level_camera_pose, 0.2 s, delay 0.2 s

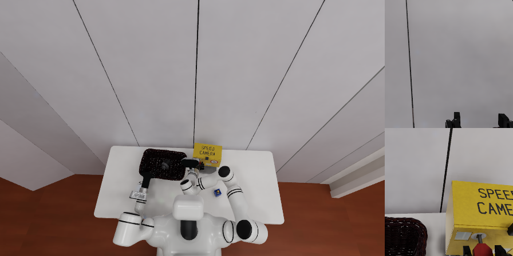R 53 1277 514, 20 70 68, 98 -15 -13, 39. L -254 1283 495, 18 -19 96, 98 14 -15, 62. Camera 1435, 1 85 52, 100 -1 0
R513819379520570568598485487039 L437821374518481596598514485062

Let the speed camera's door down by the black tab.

R513811376519575564598487486000
